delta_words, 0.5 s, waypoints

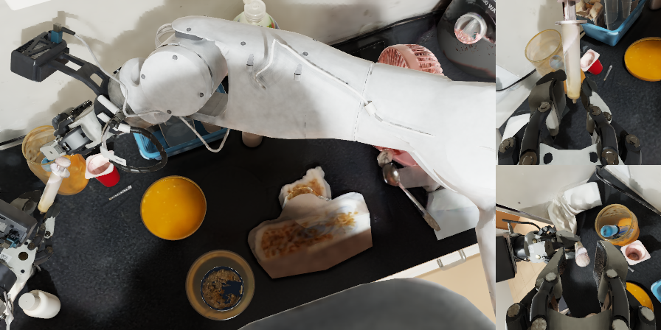R -257 669 267, -80 59 -13, 27 55 79, 35. L -297 757 205, 30 36 88, 86 30 -42, 17. Camera 896, 0 94 33, 100 0 0

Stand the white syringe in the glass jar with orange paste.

R left 9 down 7 near 1 open 1 L left 18 up 2 away 15 tipaway 4 ccw 4 tipright 6 close 14
